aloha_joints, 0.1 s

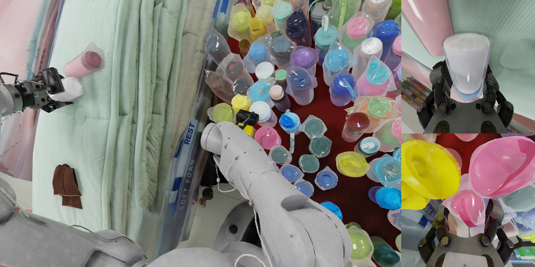R joints 13 -117 -42 -54 84 55 32, 349 158 119, 0 -1 -100, 5 -100 1, 88. L joints 99 63 -29 -74 36 -38 51, 313 690 478, 41 13 -90, -77 -48 -42, 68. Camera 359 -92 977, -1 47 -88, 37 -82 -44
[1.733, 1.108, -0.499, -1.295, 0.624, -0.664, 0.887, 0.57, 0.228, -2.049, -0.728, -0.942, 1.472, 0.955, 0.555, 0.73]

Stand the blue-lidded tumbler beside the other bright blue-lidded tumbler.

[1.726, 1.115, -0.492, -1.278, 0.640, -0.683, 0.911, 0.40, 0.233, -2.048, -0.721, -0.947, 1.474, 0.959, 0.556, 0.73]
